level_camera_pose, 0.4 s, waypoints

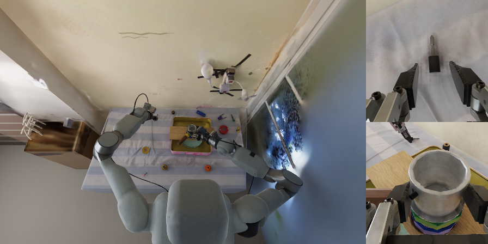R 45 1142 488, -60 53 60, 70 0 71, 56. L -244 1277 648, 15 92 36, 92 0 -39, 37. Camera 1293, -1 90 43, 100 1 0
R511785372440553560570500571056 L439819412515592536592500461037

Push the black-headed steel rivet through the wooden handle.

R511786371439554559570500572042 L439820412515592536592501461000
